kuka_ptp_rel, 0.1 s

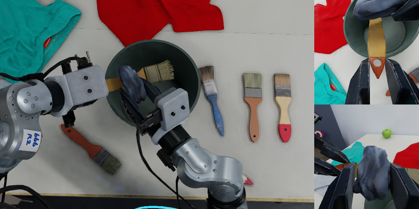R joints -49 0 8 -41 66 69 -43, 309 58 240, 76 65 -5, 62 -75 -24, 35. L joints -73 73 -22 -24 -25 71 -66, 310 126 221, 43 -48 -76, -90 -33 -30, 18. Camera 92 17 842, 30 0 -95, 5 -100 2

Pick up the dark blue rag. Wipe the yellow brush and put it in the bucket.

R: PTP_REL {A1 -1.39, A2 1.03, A3 -0.99, A4 0.51, A5 1.89, A6 1.35, A7 -3.11}
R: GRIP(0.0)
L: PTP_REL {A1 -2.05, A2 -0.52, A3 -1.37, A4 0.23, A5 0.32, A6 0.22, A7 -0.84}
L: GRIP(0.0)
